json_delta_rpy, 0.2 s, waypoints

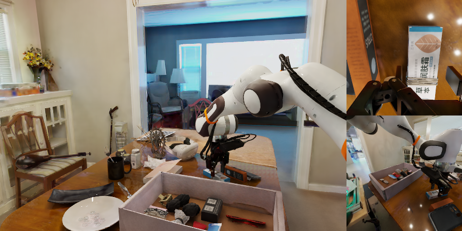R 520 -511 35, -4 1 -100, 44 90 -1, 65. Camera 197 548 539, 47 -86 -19, -88 -48 -1

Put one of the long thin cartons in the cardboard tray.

{"arm": {"position": {"x": 7.5, "y": -4.8, "z": -13.6}, "rotation": {"roll": -0.3, "pitch": -2.2, "yaw": -0.4}, "grip": 0.73}}
